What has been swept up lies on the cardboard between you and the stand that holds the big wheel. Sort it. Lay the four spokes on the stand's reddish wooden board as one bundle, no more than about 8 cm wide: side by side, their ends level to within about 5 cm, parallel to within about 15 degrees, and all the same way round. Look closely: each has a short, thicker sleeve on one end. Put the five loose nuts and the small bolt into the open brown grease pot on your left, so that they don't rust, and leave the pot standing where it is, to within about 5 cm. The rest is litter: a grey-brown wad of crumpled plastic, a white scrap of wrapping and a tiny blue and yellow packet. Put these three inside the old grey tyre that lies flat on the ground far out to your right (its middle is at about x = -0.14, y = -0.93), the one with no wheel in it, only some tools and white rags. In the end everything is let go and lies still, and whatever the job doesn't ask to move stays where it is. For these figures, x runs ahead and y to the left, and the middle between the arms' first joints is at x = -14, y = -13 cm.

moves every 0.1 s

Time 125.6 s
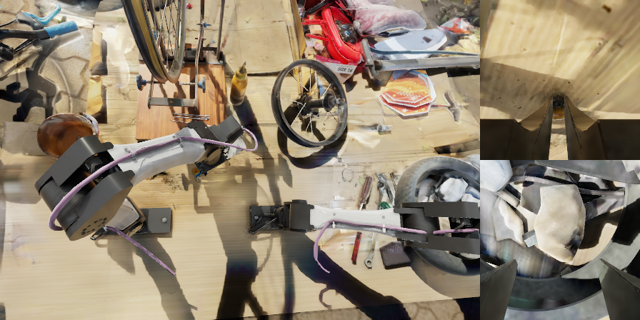C574 R692657243544589513528500404085 L492683292511599508553501415012

L501500502500500500490
L501500502500500500490
L501500502
L501500502
L501500502
L501500502
L501500502
L501500502
L501500502
L501500502
L501500502
L502500502
L502500501
hold
L502500501
hold
L504492504503500496490
L507483506505500493490
L509475507506500493490
L510467508506500492490
R493498503500498500460 L492464499503500498490
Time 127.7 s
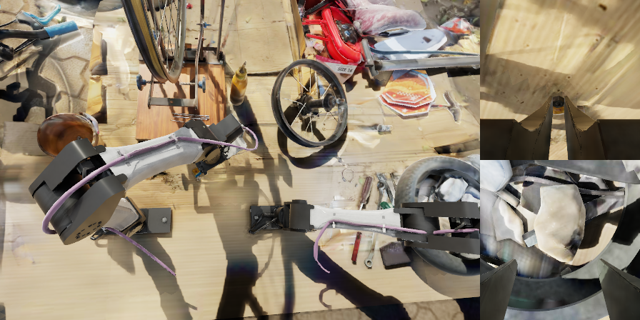C574 R692658243544589513528500404077 L492679293512599509552501415012

R486496507500497500460 L476463490500501504490
R466488517498492499478 L458461484502501504490
R453469525497488495500 L449459486507501502490
R440455535495483493500 L439458487510501502490
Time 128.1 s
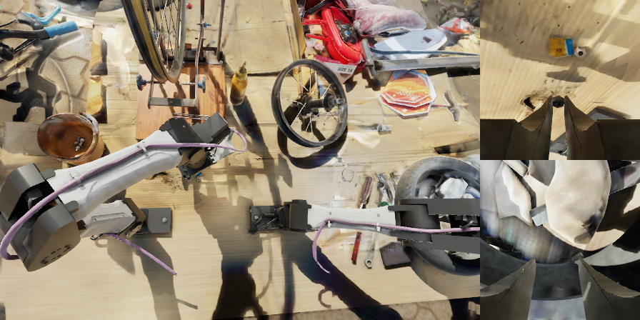C574 R679661246538591514533501406045 L479668285507600506551502414012

R436453543494480492500 L430462485510502505490
R433463544494479494500 L431457496511501506490
R432473542493479497500 L434450505514501506490
R431479539492480498500 L437445515515501507490
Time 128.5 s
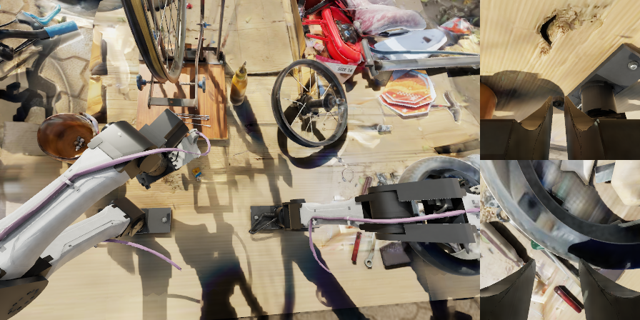C574 R656651261538591519553495415045 L455654280499599511553510416012

R430482538492481498500 L439440523516502509490
R428485536492482499500 L439439528514502512490
R428487534492483499500 L439438530512502514490
R427491533492483500500 L441437533511502516490
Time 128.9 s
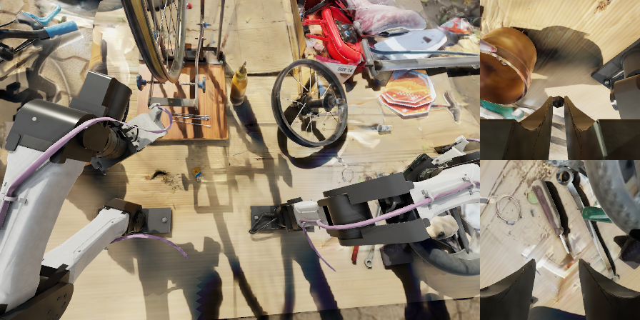C574 R631647274533592520571490430045 L436635288488597522556525421012

R427494532492484500500 L442438533509501517490
R427498529492485501500 L442438532509499517490
R427501527492487501500 L442438530508497517490
R426505523493488501500 L440439526509494516490
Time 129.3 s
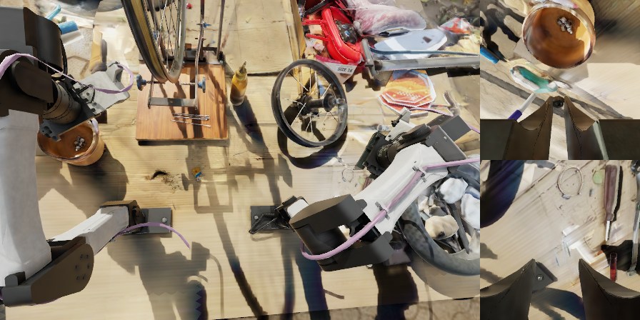C574 R604646286525595520586488451045 L418616300473592529556539427012

R426507520494488501500 L438441522509492515490
R425511514494489502500 L433449513509489511490
R426513511494489502500 L431456507509486508490
R426517504495489503500 L439487497508484497490
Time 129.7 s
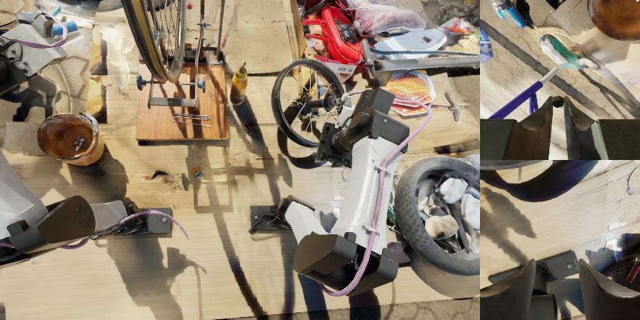C574 R577651292516597517596489475045 L394603305459586530563551441012

R426519500496488503500 L450514492507483487490
R426520495497488503500 L478541491508483476490
R426521491498487504500 L502558496509484470490
R426522488499487504500 L529568502509485465490
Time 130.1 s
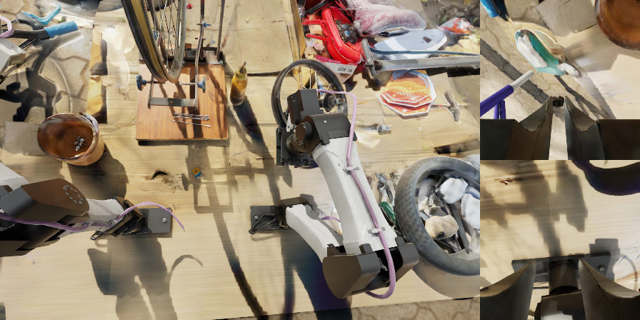C574 R550658291508599515600492501045 L383617302473593527583537457012

R426523489500486505500 L544568506509485464490
R425523489500485505500 L551562508508485467490
R425523488499484504500 L552556508508485470490
R423520491500482504500 L543549506507488478490
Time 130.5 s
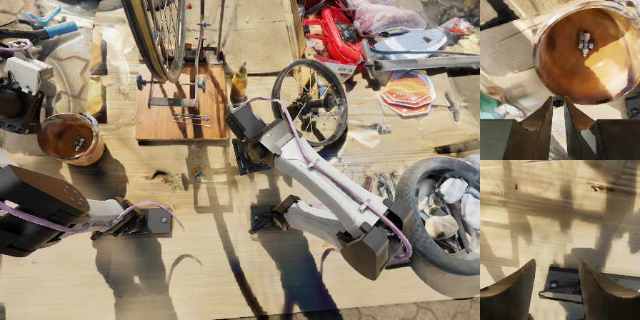C574 R524666287500599517596496527045 L394642305500596528595508470012

R423518495500481504500 L534546504506490484490
R421512503502480504500 L525540502505494491490
R417506510504478506500 L518536500504496494490
R426506511505480505500 L514524499503497497490
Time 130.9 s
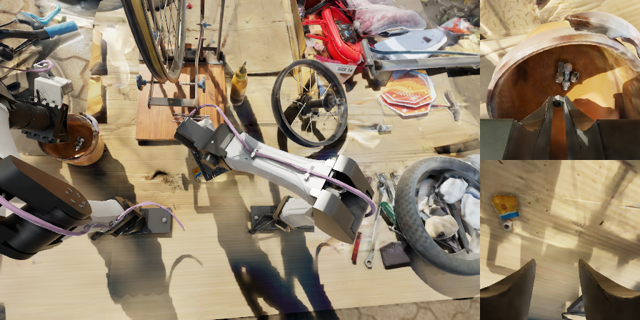C574 R499673287493598517587498549045 L399659306508595530597500476012

R436508510504481504500 L511514499503498498490
R458506507503486503500 L509503500503498499514
R473504505503490503500 L508497500503499499507
R485498503502494502500 L503480504505499501505
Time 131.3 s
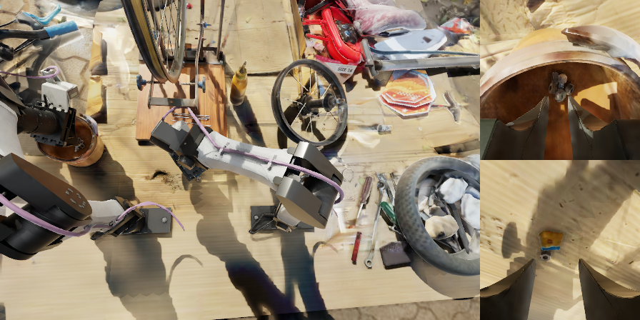C574 R487677289490598517580498560045 L400662306509595531597498476019

R488495503502496502500 L498466508506499504500
R490494502502497502500 L498447508506499504500
R491494501502497503500 L497433509507499505500
R491494501502497503500 L501445504505499503500
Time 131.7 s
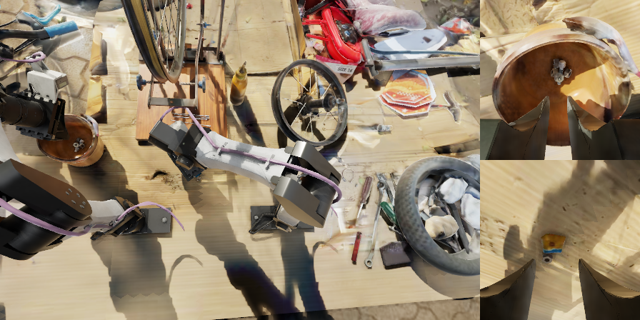C574 R486678289489598517579498561045 L400650306509594531597499476018

R492494501502498502500 L505462499503499501500
R493494501 L506478498
R495495502 L504485500503499501500
R499498502 L502487503504499502500
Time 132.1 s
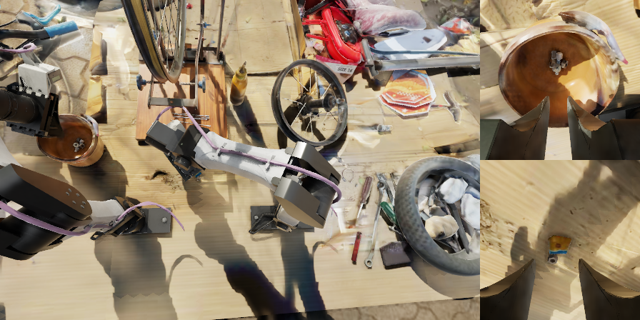C574 R484676289487598518579499562045 L401646305510595530597497476018

L503487502504499502500
L503488502504499502500
L503488502504499502500
L502488502503499502500
L502489502503499502500
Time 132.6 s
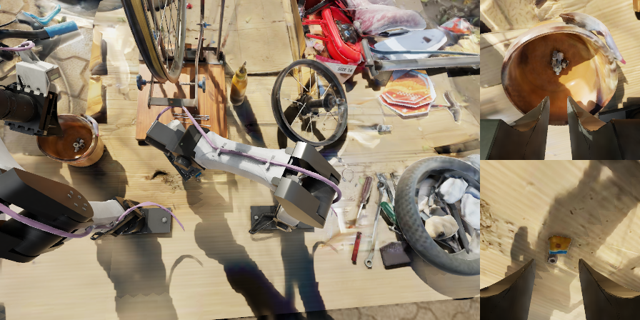C574 R484676289487598518578499562045 L401644306508594533597499477018

L502494501
L502499499
hold
hold
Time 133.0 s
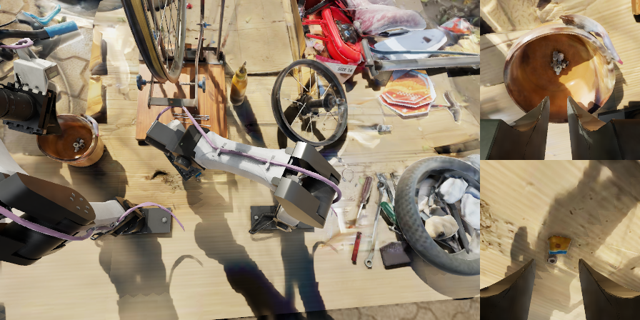C574 R484676289487597518578499562045 L401642306507594534597500478018

hold
R500506501500503500500
R500512501500506500500
R500515501499506500500
R504518499498507499500
R507516497498505498500
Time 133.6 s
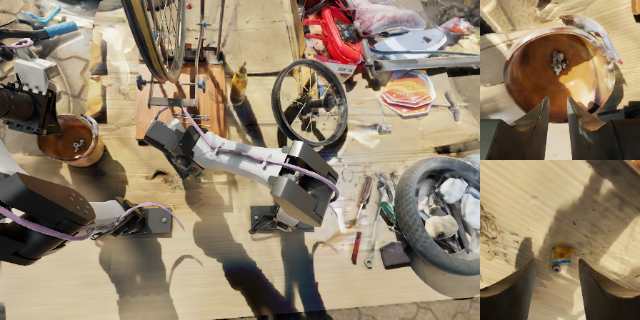C574 R481677291485597520580500560045 L401642306507594534597500478018

R509514496498504497500
R510513496498503496500
R510513496498503496500
R510513496498503497500
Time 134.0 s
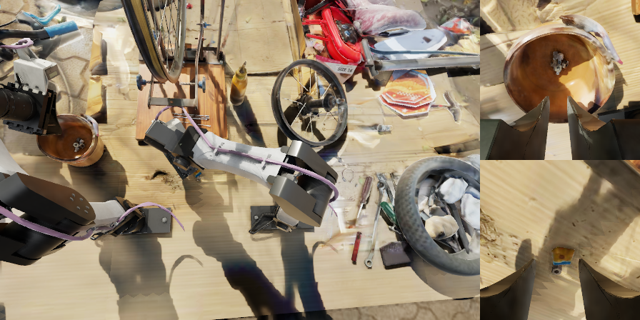C574 R482678291486597521581500559045 L401642306507594534597500478018

R509512495497503497500
R508510496498502497500
R505506498
R503506499
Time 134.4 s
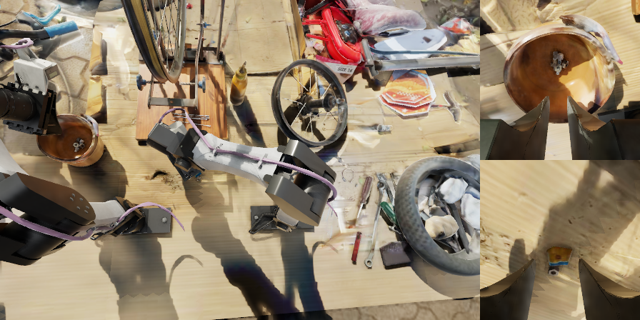C574 R484681290488597519582498557045 L401642306507594534597500478018

R501507500
R500508500
R501508500
R501505500
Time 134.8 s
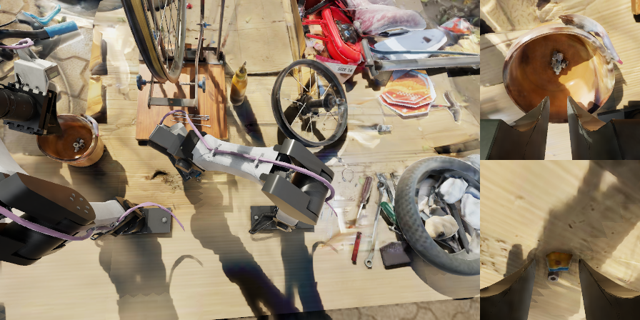C574 R484683289489597519582498557045 L401643306508594534597500478018

R501502500
R500501500500500500467
R500501500500500500467
R499501500500500501481
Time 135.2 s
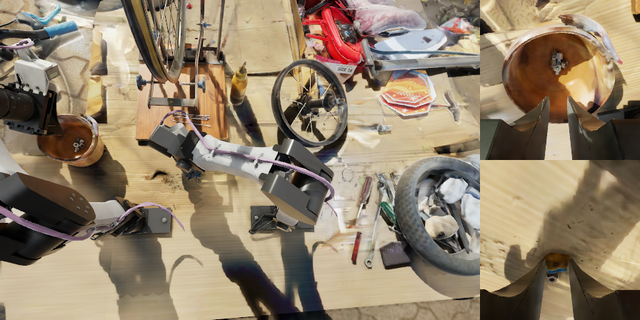C574 R484683290489597519582498557025 L401643306508594533597500478018

R499501500499500501489
R500501499499500501489
R499501499499499501489
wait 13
R497491500501499504490
R494482501503499506490
R493475502503500507490
R493468503503500507490
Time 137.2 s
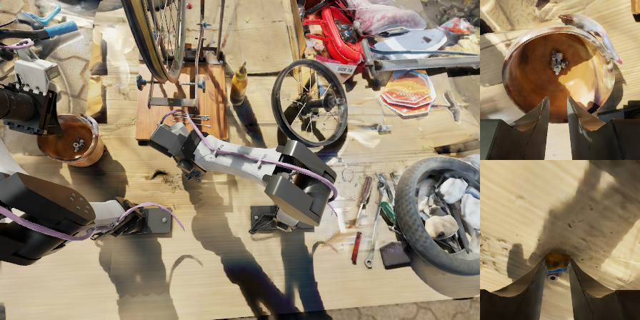C574 R484682290487597521582499557025 L401643306508594533597500478018

R518466497500506502490
R540466491496512497490
R558468492497519498490
R568475493498523500490
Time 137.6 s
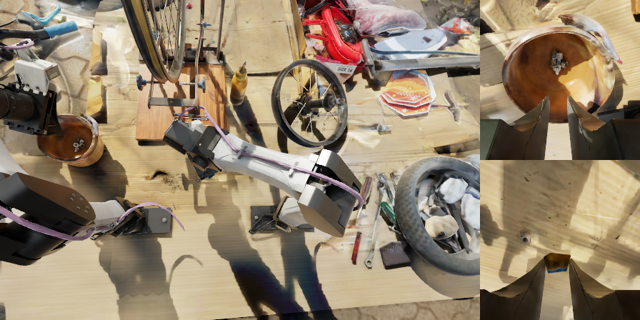C574 R499674287494598518589497546025 L401643306508594533597500478018

R574479495499525501490 L506498498500502500510
R574479498500526501490 L513496495500504500510
R574478504500525500490 L532490489500510500506
R573477507500524499490 L547486483500515500500
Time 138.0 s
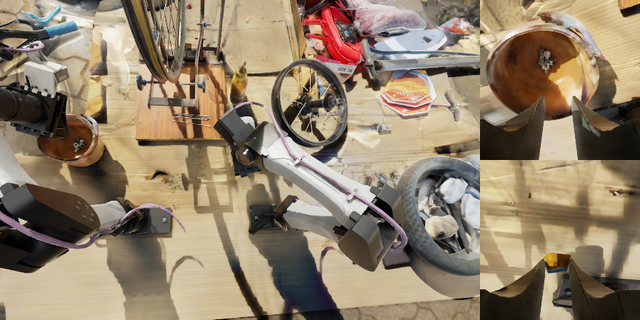C574 R525668288502599517599496514025 L409641303510594532596499471028

R572471515502521499490 L560484478501519500500
R571466520504518499490 L565485475501521501500
R572465520505516498490 L566492473500523500500
R573463520506514497490 L566499470499523499500
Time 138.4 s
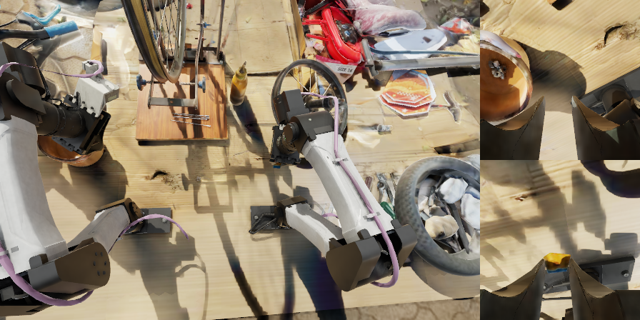C574 R551661294510598515598493481025 L433636294519594529583501444028

R576464513505512495490 L562513469497523499500
R577465508503511495490 L560524468496522499500
R578468502502511494490 L555539473495521500500
R579470498502511494490 L551547479495519501500
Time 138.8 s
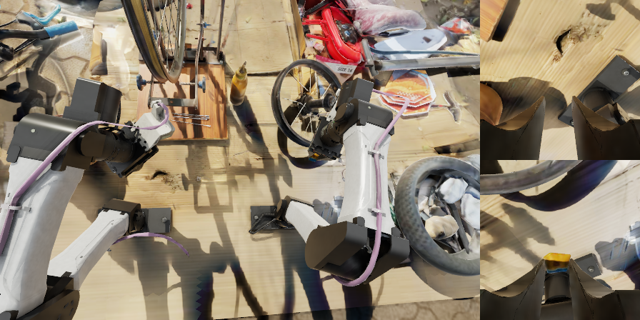C574 R575653297517598514591490460025 L453643286527594521561500421028

R579472491503510494490 L550553484495516504500
R578474486503510495490 L550554488495515507500
R577477482504510495490 L553551494495513511500
R577479481505510495490 L554549497495512514500
